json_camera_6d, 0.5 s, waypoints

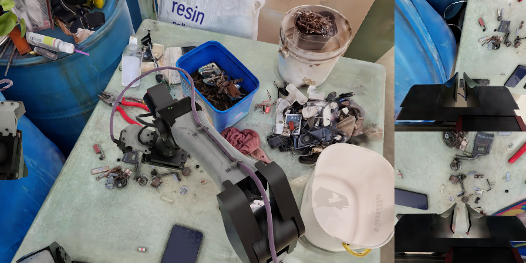R -65 84 792, -33 46 83, 6 -86 50, 22. L -390 86 682, 4 9 100, 100 7 -5, 13. Camera 815, 0 -49 -87
{"right": {"position": [-0.065, 0.084, 0.792], "rotation": [-0.941, -0.213, -0.262, 0.057, -0.864, 0.500], "gripper": 0.022}, "left": {"position": [-0.390, 0.086, 0.682], "rotation": [0.070, -0.994, 0.085, 0.997, 0.066, -0.048], "gripper": 0.013}}

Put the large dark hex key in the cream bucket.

{"right": {"position": [-0.099, 0.095, 0.820], "rotation": [-0.920, -0.037, -0.389, -0.172, -0.855, 0.489], "gripper": 0.022}, "left": {"position": [-0.388, 0.085, 0.680], "rotation": [0.097, -0.992, 0.076, 0.994, 0.093, -0.054], "gripper": 0.013}}
